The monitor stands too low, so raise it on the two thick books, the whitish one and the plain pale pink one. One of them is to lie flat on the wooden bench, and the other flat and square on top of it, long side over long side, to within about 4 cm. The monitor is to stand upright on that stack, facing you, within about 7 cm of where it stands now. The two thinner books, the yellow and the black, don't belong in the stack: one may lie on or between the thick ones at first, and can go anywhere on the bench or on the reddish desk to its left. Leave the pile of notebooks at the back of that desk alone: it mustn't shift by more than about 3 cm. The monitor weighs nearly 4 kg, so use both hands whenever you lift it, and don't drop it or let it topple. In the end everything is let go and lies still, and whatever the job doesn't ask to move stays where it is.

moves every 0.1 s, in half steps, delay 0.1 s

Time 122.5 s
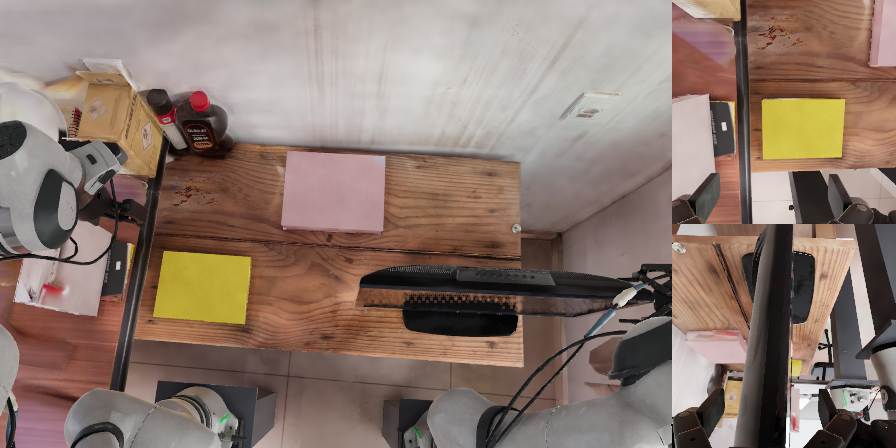C575 R640776282418557507493503400080e607672237 L389755316508600495599492492089e401654205

L448486482
L455492487502500504500
L447494484
L426492475
L448492480
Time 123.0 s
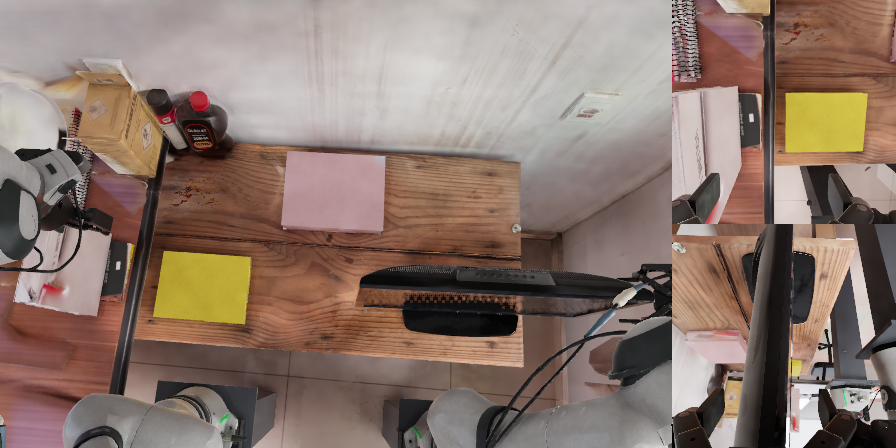C575 R640776282418557507493503400080e607672237 L374753311507600497599493493089e401654201

L453496487502500502500
L445498488
L428498480
L447498486502500502500
L460504493
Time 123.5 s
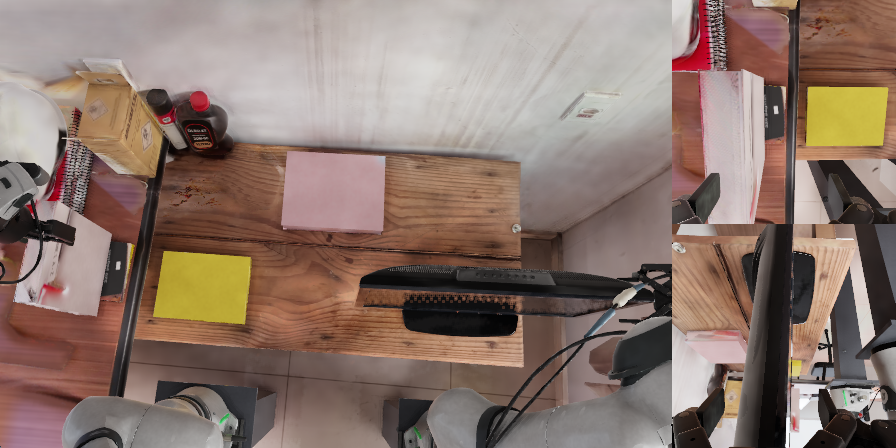C575 R640776282418557507493503400080e607672237 L359751306506600499600494493089e401655199

L464508496
L460510493
L468506498
L478506499500498500500
L480504500
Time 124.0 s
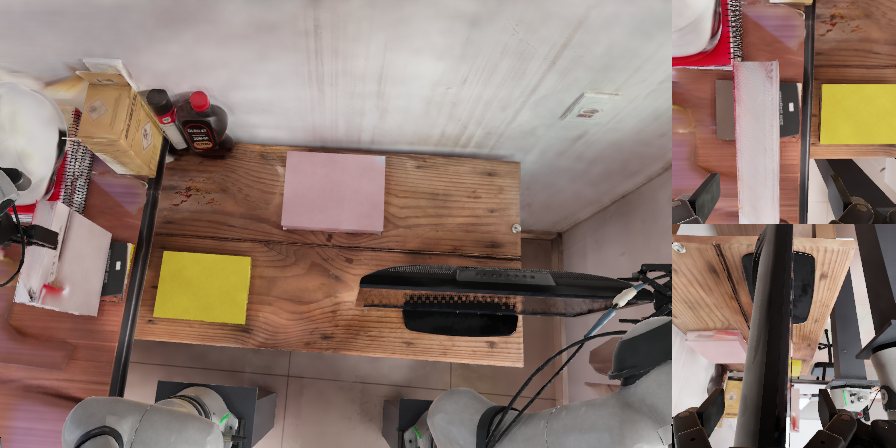C575 R640776282418557507493503400080e607672237 L351753305505600499600495493089e400655201

L484502500
L484502500
L484504500
L484504500502500502500
L488502501
